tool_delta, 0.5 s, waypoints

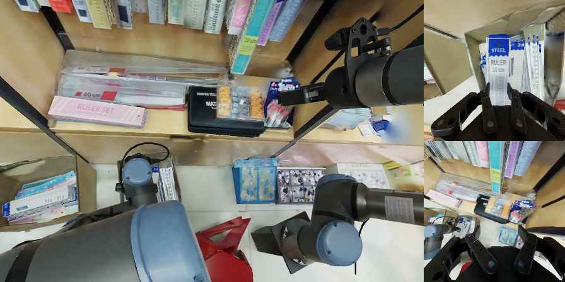R 266 383 292, -18 88 44, 94 2 35, 88. L -134 893 145, -14 99 -1, 99 14 6, 42. Camera 1159, 17 91 39, 98 -18 0

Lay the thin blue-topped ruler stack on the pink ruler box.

L516450383500494432486
